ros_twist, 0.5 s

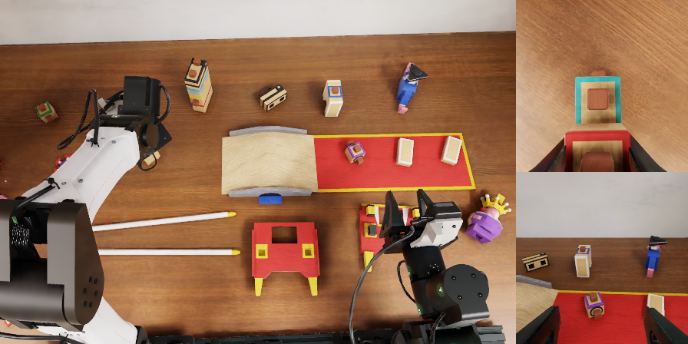R 250 -235 181, 99 4 -12, 4 -100 -1, 54. L 422 270 82, 39 30 -87, 60 -80 -1, 31. Camera 66 30 793, 36 -1 -93, -3 -100 0

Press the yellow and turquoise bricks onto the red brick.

right_twist: {linear: {x: 0.029, y: 0.211, z: 0.086}, angular: {x: 0.09, y: -0.07, z: 1.21}}
right_gripper: {position: 0.054}
left_twist: {linear: {x: -0.119, y: -0.121, z: 0.044}, angular: {x: -1.03, y: 0.30, z: 0.35}}
left_gripper: {position: 0.000}
